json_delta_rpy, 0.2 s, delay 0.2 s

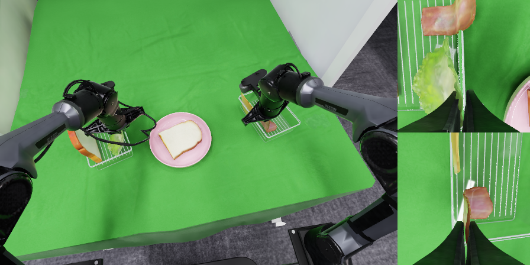R 359 -266 113, 22 -19 -96, 27 -93 25, 4. L 397 175 103, 25 8 -96, 28 -96 0, 4. Camera 11 1 692, 49 -8 -87, -17 -99 0

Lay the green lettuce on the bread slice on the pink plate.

{"right": {"position": {"x": -0.6, "y": 0.4, "z": -1.7}, "grip": 0.00}, "left": {"position": {"x": -4.2, "y": -15.2, "z": 13.2}, "rotation": {"roll": 2.9, "pitch": -0.5, "yaw": -6.0}, "grip": 0.00}}
